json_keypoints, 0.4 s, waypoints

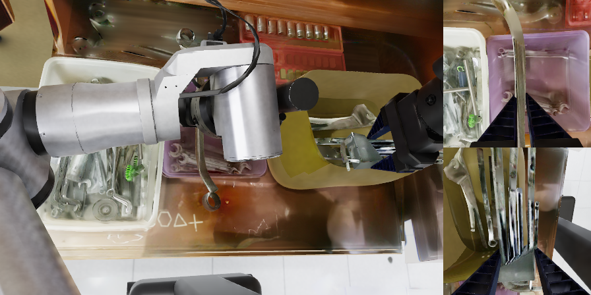R 281 -212 210, -11 -11 -99, -99 0 11, 49. L 370 87 124, 34 0 -94, 1 -100 0, 15. Camera 145 202 717, 26 -24 -94, -4 -97 24
{"right": {"points": [293.2, -199.4, 328.5, 314.9, -212.2, 206.2, 246.3, -212.3, 213.5]}, "left": {"points": [329.0, 87.6, 237.1, 370.1, 70.0, 124.4, 369.9, 104.9, 124.3]}}

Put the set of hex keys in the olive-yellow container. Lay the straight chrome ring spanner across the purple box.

{"right": {"points": [332.5, -200.8, 328.8, 343.1, -214.4, 209.3, 316.3, -214.7, 210.0]}, "left": {"points": [338.0, 57.5, 218.0, 377.9, 45.0, 105.1, 378.9, 65.0, 105.1]}}
